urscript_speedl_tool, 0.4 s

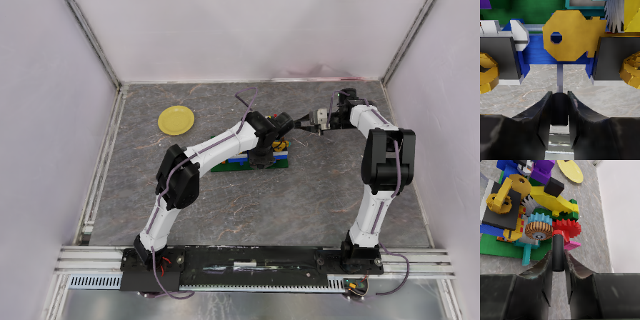R 165 823 587, -97 23 9, -5 -54 84, 15. L 38 862 455, -3 96 29, 100 1 6, 20. Camera 962, -3 88 48, 100 3 0

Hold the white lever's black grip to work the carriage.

speedl(in_tool([-0.002, 0.023, 0.001, 0.02, -0.02, 0.03]), a=5) # right
rq_move(255) # right
speedl(in_tool([-0.007, -0.001, 0.003, 0.01, 0.03, 0.00]), a=5) # left
rq_move(255) # left
